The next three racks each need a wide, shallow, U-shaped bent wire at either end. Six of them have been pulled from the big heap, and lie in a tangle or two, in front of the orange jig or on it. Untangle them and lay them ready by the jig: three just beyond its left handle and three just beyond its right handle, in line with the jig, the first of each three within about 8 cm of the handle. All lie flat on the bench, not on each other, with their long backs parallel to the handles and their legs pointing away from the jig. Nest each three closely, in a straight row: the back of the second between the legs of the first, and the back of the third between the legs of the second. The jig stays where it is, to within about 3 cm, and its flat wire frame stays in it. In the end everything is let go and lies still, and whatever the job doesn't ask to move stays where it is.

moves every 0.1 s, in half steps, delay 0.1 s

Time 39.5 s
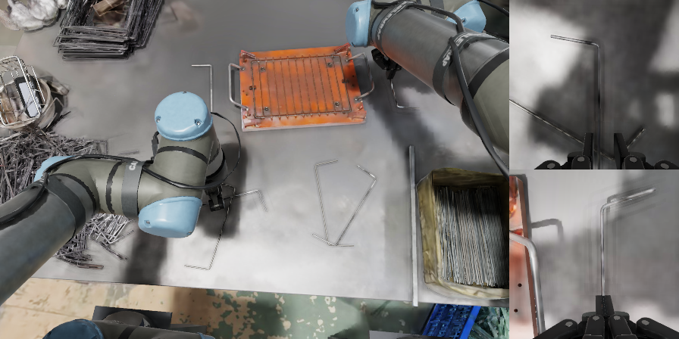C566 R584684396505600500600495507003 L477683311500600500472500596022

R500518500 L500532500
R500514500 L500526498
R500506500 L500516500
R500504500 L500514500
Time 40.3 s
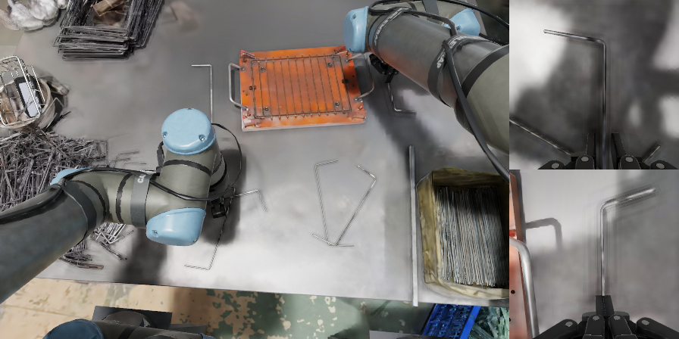C566 R584686396505600500600495507003 L477689311500600500472500596016

hold
hold
R500500500500500500514 L500502500500500500484
R500500500500500500511 L500502500500500500484
R500500500500500500511 L500502500500500500484
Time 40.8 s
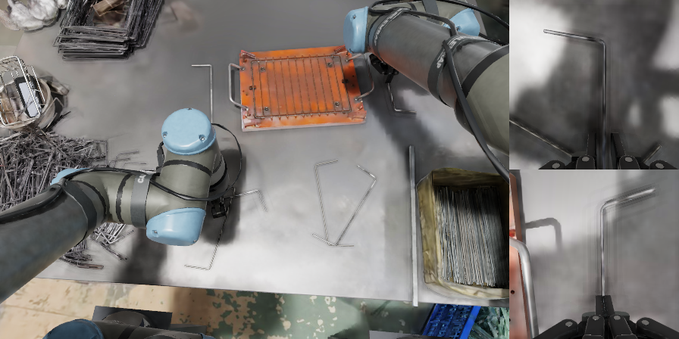C566 R584686396505600500600495507014 L477689311500600500472500596003

hold
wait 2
R500492500 L500492500
R500484500 L500482500
R500446498500500500508 L500446500
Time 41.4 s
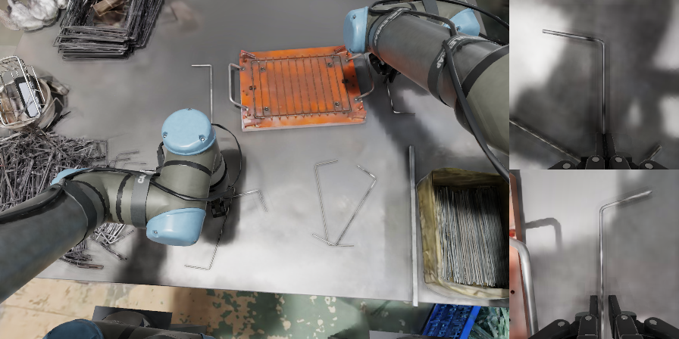C566 R584685395505600499600495507014 L477687311500600500472500596003

R498412502500500500508 L500414502
R496384488500502500507 L494384515500510500497
R493384477500504500500 L490378528500520500497
R484408436502512500500 L469396565500552500497
